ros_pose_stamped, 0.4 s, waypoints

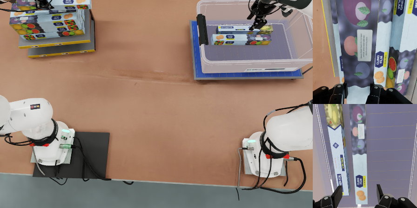R 582 -439 221, -1 18 -98, -100 -6 0, 65. L 569 535 317, 28 -16 -95, 95 15 26, 37. Camera -196 -1 1142, 33 1 -94, 5 -100 0
right_pose: {position: {x: 0.5817, y: -0.4394, z: 0.2208}, orientation: {x: -0.724, y: 0.684, z: 0.066, w: 0.063}}
right_gripper: {position: 0.0652}
left_pose: {position: {x: 0.5686, y: 0.5351, z: 0.3173}, orientation: {x: 0.650, y: 0.742, z: 0.031, w: 0.162}}
left_gripper: {position: 0.0373}

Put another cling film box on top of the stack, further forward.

right_pose: {position: {x: 0.5876, y: -0.4639, z: 0.1139}, orientation: {x: -0.720, y: 0.686, z: 0.076, w: 0.072}}
right_gripper: {position: 0.0647}
left_pose: {position: {x: 0.5960, y: 0.6276, z: 0.2950}, orientation: {x: 0.647, y: 0.743, z: 0.017, w: 0.171}}
left_gripper: {position: 0.0000}
